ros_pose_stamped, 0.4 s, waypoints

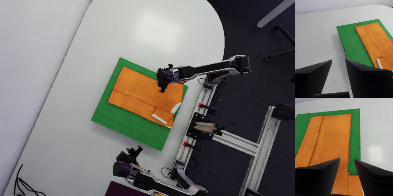R 299 -167 136, 45 6 -89, 4 -100 -5, 39. L 324 273 232, 45 -15 -88, -34 -94 -1, 37. Camera 295 61 1222, 3 -9 -100, -93 -36 1
right_pose: {position: {x: 0.2985, y: -0.1668, z: 0.1363}, orientation: {x: -0.973, y: -0.012, z: -0.231, w: 0.029}}
right_gripper: {position: 0.0388}
left_pose: {position: {x: 0.3242, y: 0.2726, z: 0.2318}, orientation: {x: 0.955, y: -0.169, z: 0.241, w: 0.038}}
left_gripper: {position: 0.0366}

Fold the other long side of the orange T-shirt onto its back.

right_pose: {position: {x: 0.2985, y: -0.1667, z: 0.1362}, orientation: {x: -0.972, y: -0.012, z: -0.231, w: 0.029}}
right_gripper: {position: 0.0395}
left_pose: {position: {x: 0.3254, y: 0.2843, z: 0.2317}, orientation: {x: 0.956, y: -0.166, z: 0.239, w: 0.032}}
left_gripper: {position: 0.0353}
